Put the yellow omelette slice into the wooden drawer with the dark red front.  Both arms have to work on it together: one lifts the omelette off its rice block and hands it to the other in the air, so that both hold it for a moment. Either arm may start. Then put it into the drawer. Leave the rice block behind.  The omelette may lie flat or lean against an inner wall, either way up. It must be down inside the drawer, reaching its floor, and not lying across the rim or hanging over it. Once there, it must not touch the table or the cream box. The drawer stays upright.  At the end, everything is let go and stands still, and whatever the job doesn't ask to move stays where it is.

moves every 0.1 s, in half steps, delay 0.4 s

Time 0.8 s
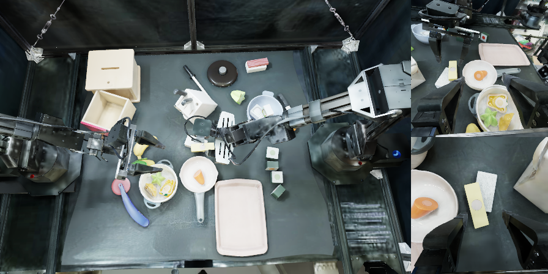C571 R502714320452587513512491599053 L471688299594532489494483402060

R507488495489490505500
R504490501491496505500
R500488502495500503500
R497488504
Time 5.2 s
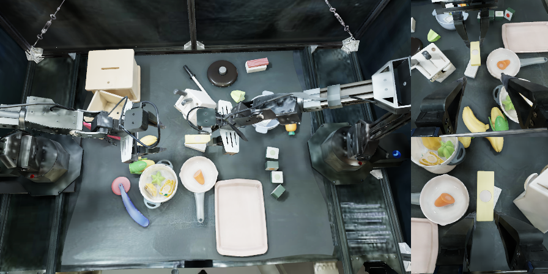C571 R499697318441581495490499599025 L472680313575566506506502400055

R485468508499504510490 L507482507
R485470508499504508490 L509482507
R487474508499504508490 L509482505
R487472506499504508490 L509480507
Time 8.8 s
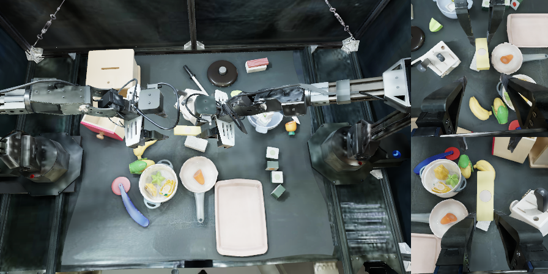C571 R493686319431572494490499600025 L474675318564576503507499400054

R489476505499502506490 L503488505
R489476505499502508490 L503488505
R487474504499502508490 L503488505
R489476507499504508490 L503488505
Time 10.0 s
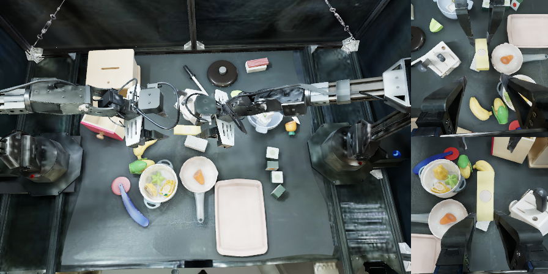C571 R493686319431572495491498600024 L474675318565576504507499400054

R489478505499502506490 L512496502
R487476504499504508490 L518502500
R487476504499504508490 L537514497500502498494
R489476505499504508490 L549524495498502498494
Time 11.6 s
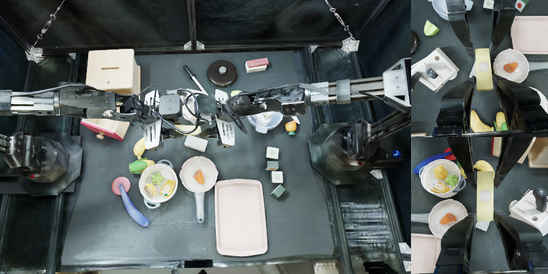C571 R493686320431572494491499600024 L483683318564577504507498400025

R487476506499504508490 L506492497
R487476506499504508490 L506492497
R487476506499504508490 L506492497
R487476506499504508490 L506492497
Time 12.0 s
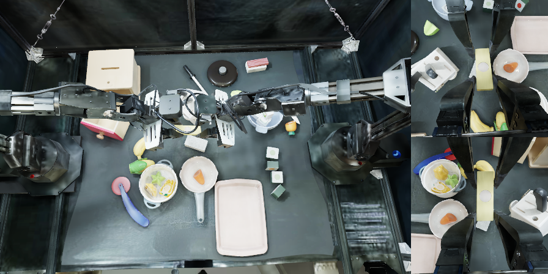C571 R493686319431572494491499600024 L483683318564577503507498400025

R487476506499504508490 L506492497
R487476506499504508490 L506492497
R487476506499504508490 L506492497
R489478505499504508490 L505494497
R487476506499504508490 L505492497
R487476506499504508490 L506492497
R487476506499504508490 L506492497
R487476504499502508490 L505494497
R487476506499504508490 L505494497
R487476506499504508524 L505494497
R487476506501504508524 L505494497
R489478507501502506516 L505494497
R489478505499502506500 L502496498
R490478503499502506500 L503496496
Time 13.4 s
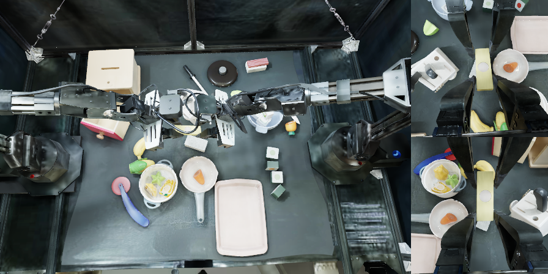C571 R493686319431572494491499600028 L483683318564577503507498400024

R489476505499502508500 L501496496
R489476505499502508500 L500496498
R490468503499504510500 L486496496
R491458505498504512500 L473494494
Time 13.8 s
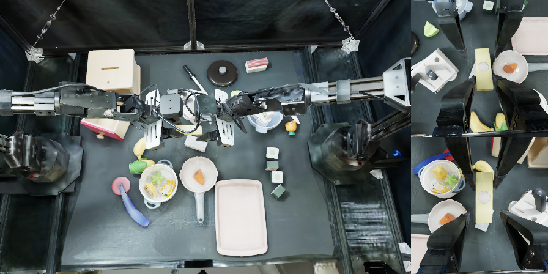C571 R493686320430572495491498600047 L484682318564577503507498400024

R495440505498504516510 L431492503499498504490
R499428504497502522510 L395496514498496512490
R499434504497502520509 L374500535499488524490
R501448506496504516500 L365504556497480534490
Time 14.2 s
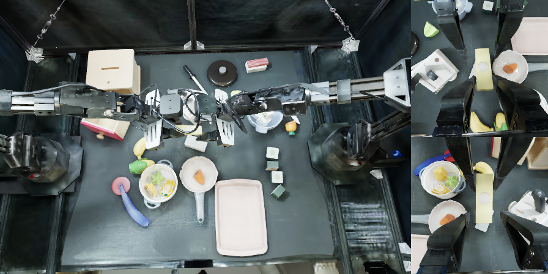C571 R493685320430571495491498600047 L483682318565576503507498400024

R499470508497504510500 L362508564494476542490
R499482508499504506500 L360510564491472547490
R499486508499504504500 L364510562487468549490
R497488508 L371504561487466549490
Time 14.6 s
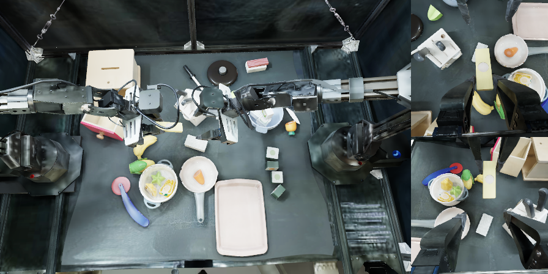C571 R493676319424564494490498599058 L468680321558581505510498401024

R497488506497504504500 L385498555488466545490
R497490506497504504500 L398498549486468541490
R497488506497504504500 L427500534488476531490
R497488506497504504500 L448502523491482523490
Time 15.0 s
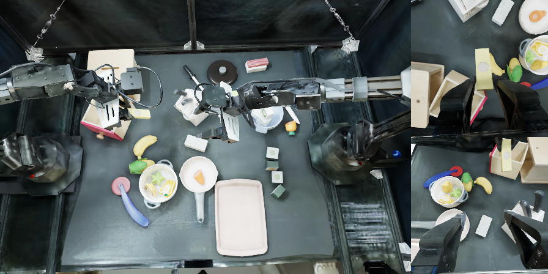C571 R493674319422563494490498600059 L444681332532595507526498404024

R497488504 L472502510494490513490
R497488504 L487500506497494506490
R497488506497504504500 L494502503
R497488506 L495502503
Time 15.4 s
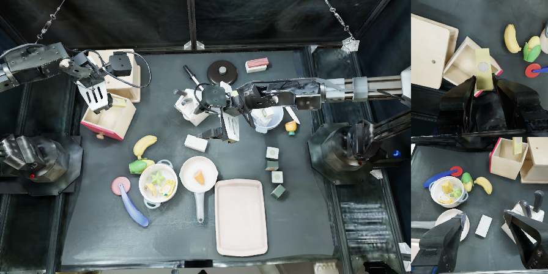C571 R493674319422563494490498600059 L429680339510599503542499409024

R497488506 L494502501
R497488506 L494502501
R497486506 L494502501
R497488506 L494502503
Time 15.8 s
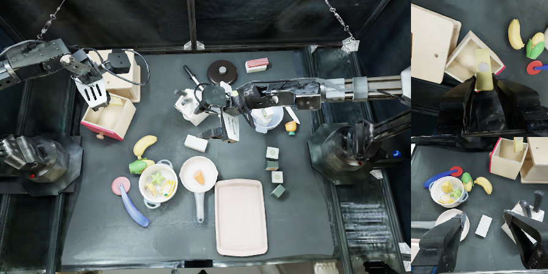C571 R493674319422563494490498600059 L427680340507600502544499410024

R497488506 L494502501
R497486506 L494502501
R497488506 L494502501
R497490504 L496502501
R497488506 L494502501
R497486506 L494502501
R497488506497504504500 L494502501
R497488506 L483510506
R497488506 L474518511
R497488506 L466550512500500502490
R497488506 L463578507
R497488506 L473598502
R497488506 L482606498
R497488506 L487600494
R497490506 L487592494
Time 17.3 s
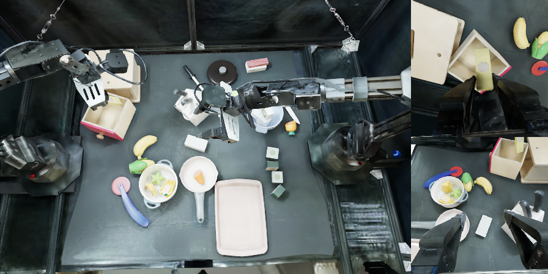C571 R493674319422563494491498600059 L425685342507600503544499410024

R497488506 L487574494
R497488506 L487560492
R497488506 L485544492
R497488506 L487532492
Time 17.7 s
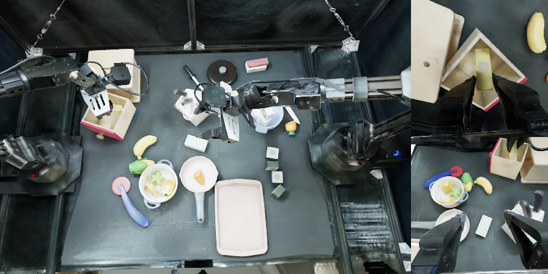C571 R493674319422563494491498600059 L423700343508600503544500410025

R497488506 L487522492
R497488506 L485516490497500506490
R497488506 L485512490497500506490
R497488506 L485510492
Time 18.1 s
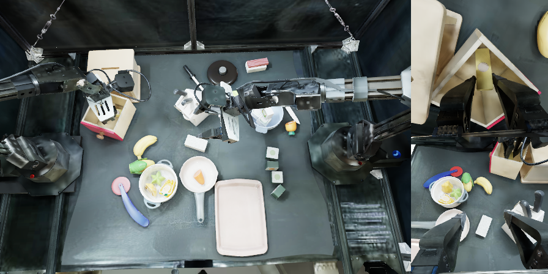C571 R493674319422563494491498600059 L423708343508600503544500410025

R497488506 L485510492
R497490506 L485510490
R497492504 L485510490
R498492502 L485510490
R498492502 L485510490
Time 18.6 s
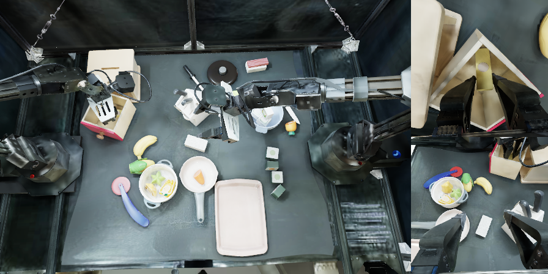C571 R493674320422563494491498600059 L423709343508600504544500410025

R498496502 L485510492
R498496502 L491508495
R497494504 L494506497
R500496502 L494504497
R500496502 L494504497
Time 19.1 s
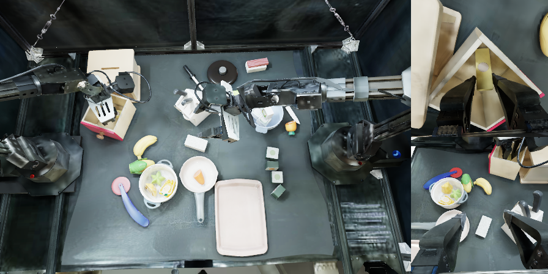C571 R493673320422562494491498600059 L423710343507600503544500410025

R498494502 L494504497
R500496502 L495504495
R498496502 L494504497
R498494502 L495504495
R500496502 L494504497
R498496502 L496504497
R498494502 L496504497
R498494502 L495504495
R498494502 L497504495
R498496502 L494504497498498502514
R498494502 L494504497498498502512
R498494502 L496504497498498502509
R498494502 L494504497
R498494502 L494504497
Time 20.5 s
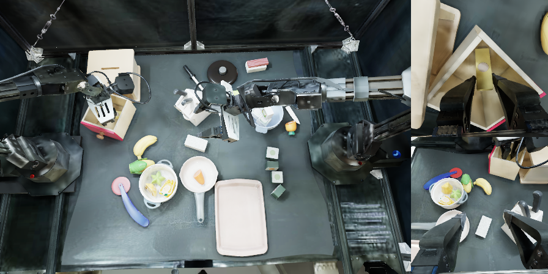C571 R493673320422562494491498600059 L422710343507600503544500410026

R498496502 L496504499
R498494502 L496490497
R500496502 L496478499
R500496502 L498442502
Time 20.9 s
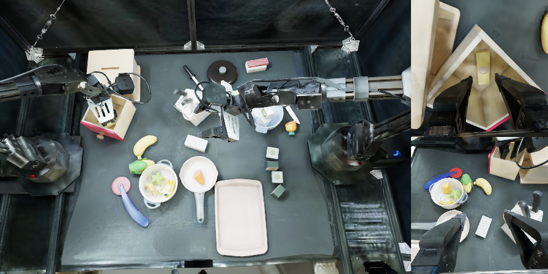C571 R493673320422562494491498600059 L422710342506600502544499410036

R498494502 L503410505
R498494502 L503386505503498496517
R498496502 L503374505503498496517
R498494502 L503396505503498496518
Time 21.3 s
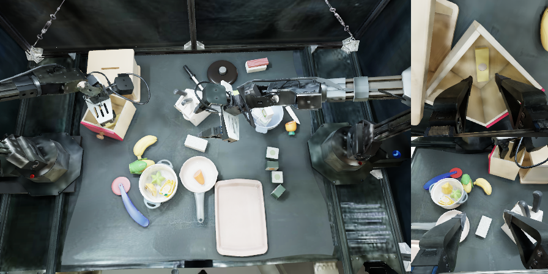C571 R493673320422562494492498600059 L421709342504600501544499410036

L501422504502498498510
R498496502 L501456504502498498505
R500496502 L504476503
R497496504 L504488503
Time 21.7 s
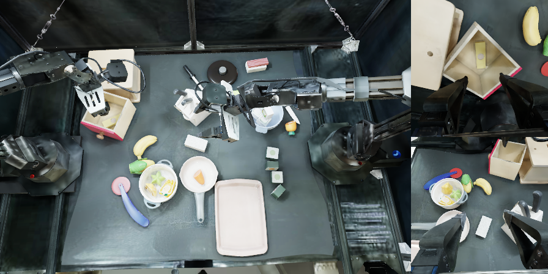C571 R493673320422562494492498600059 L421691342505600501543499410053

L504490503
L503490505
R498496502 L503490505
R498496502 L503490505
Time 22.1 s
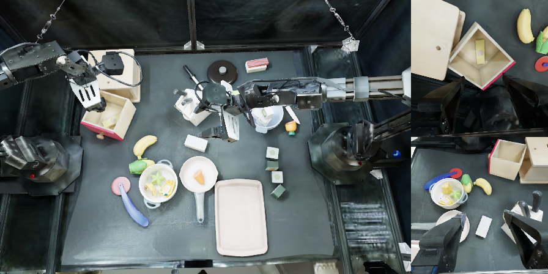C571 R493673320422562494492499600059 L421685342505600501544499410060

R498494502 L504492503
L504492503
L504494503
L504494503
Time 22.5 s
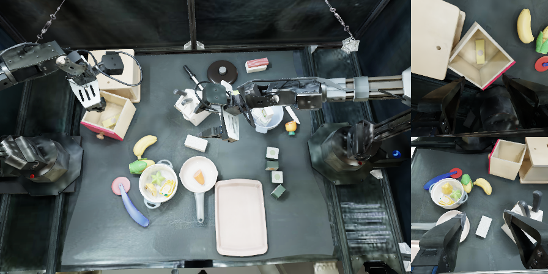C571 R493673320422562494492499600059 L421684342505600501544499410060

L504494503
L504494503
L504494503
L502496502
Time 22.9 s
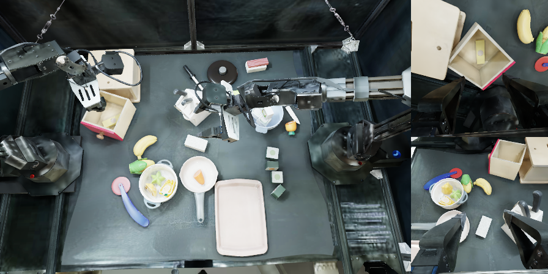C571 R493673320422562494492499600059 L421684342505600502544499410060

R498496502 L504494503
L504494503
L502496502
L502496502
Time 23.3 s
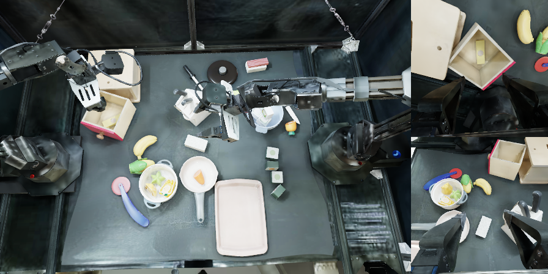C571 R493673320422562495492499600059 L421684342506600502544499410060

L502496502
L504494503
L504496503
L504494503
L504494503
L504496503
L504494503
L502496502
L504494503
L504494503
L502496502
L504494503
L502496502
L502496502
L502496500
L504494501
L502496502
L502496502
L502496502
L504494503
L504496503
L502496502
L502496502
done
